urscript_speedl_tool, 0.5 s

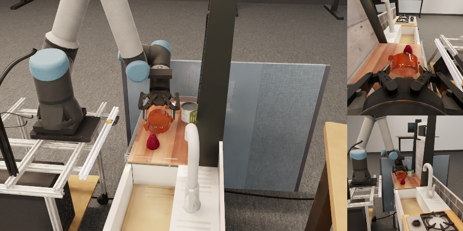R -50 626 975, -1 60 -80, -100 0 1, 85. Camera 668, 0 53 85, 100 0 0

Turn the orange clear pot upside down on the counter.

speedl(in_tool([0.003, 0.000, -0.002, 0.01, 0.00, 0.00]), a=5)
rq_move(120)
